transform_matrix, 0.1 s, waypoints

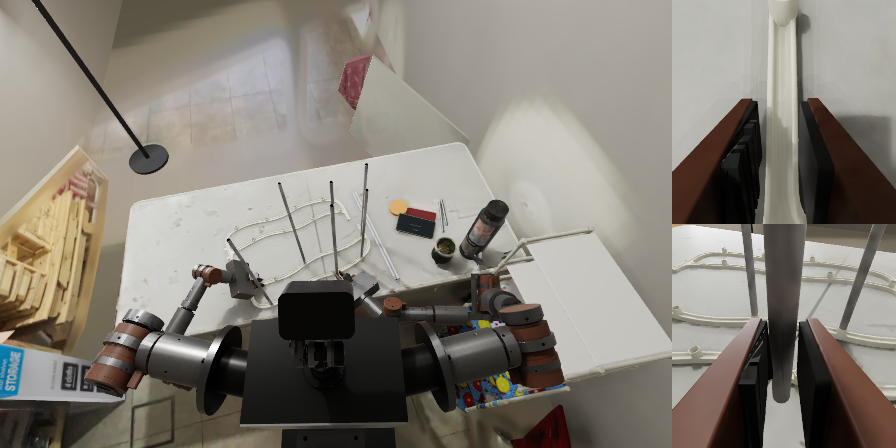R 366 -25 138, 74 57 -36, 61 -79 0, 11. L 389 307 23, 18 -54 -83, -95 -30 -1, 15. Camera -151 -38 1366, 52 2 -85, -1 -100 -3
right matrix: 0.286 0.612 0.738 0.366 0.217 -0.791 0.572 -0.025 0.933 -0.003 -0.359 0.138; gripper: 0.011
left matrix: 0.244 -0.953 0.177 0.389 -0.788 -0.301 -0.536 0.307 0.565 -0.009 -0.825 0.023; gripper: 0.015

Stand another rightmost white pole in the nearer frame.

right matrix: 0.294 0.596 0.748 0.366 0.207 -0.803 0.558 -0.012 0.933 -0.009 -0.360 0.136; gripper: 0.006
left matrix: 0.243 -0.954 0.175 0.389 -0.789 -0.299 -0.537 0.307 0.565 -0.007 -0.825 0.023; gripper: 0.008
